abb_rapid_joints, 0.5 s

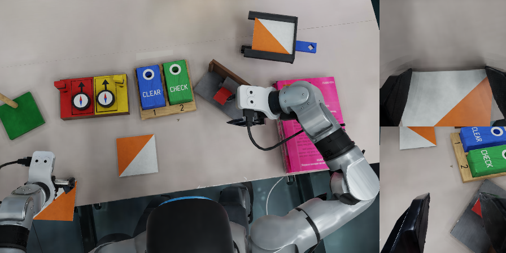R joints -62 -78 48 -2 52 21 63, 286 -114 142, 11 75 -65, 99 -12 3, 47. L joints 35 91 21 -11 -83 48 -5, 188 323 12, 34 -5 -94, -15 -99 0, 73. Camera 81 0 921, 22 -2 -97, -10 -100 0
T_ROB_R: MoveAbsJ [-62.4,-78.4,48.1,-2.1,51.8,20.8,62.7], vmax, fine, tool0;
T_ROB_R: g_MoveTo 46.6;
T_ROB_L: MoveAbsJ [35.1,90.7,21.5,-11.4,-82.8,47.9,-4.9], vmax, fine, tool0;
T_ROB_L: g_MoveTo 73.3;

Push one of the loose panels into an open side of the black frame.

T_ROB_R: g_MoveTo 47.8;
T_ROB_L: MoveAbsJ [39.7,88.4,25.7,-12.5,-78.5,48.4,-8.1], vmax, fine, tool0;
T_ROB_L: g_MoveTo 73.6;
